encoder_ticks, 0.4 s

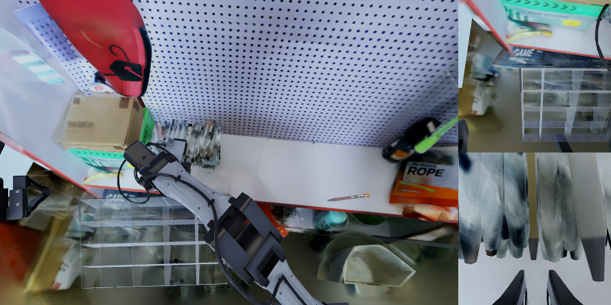R joints 46 139 116 -49 25 52, 421 113 36, 50 -8 -86, -16 -99 0, 18. L joints 34 84 103 -87 15 31, 266 358 297, 45 -1 -89, 0 -100 1, 98. Camera 108 -30 706, 48 -2 -88, -5 -100 0
2577,3627,3370,1487,2331,2635,18,2439,3002,3224,1054,2222,2402,98

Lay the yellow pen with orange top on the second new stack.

2562,3658,3404,1488,2326,2616,17,2439,3002,3224,1054,2222,2402,98
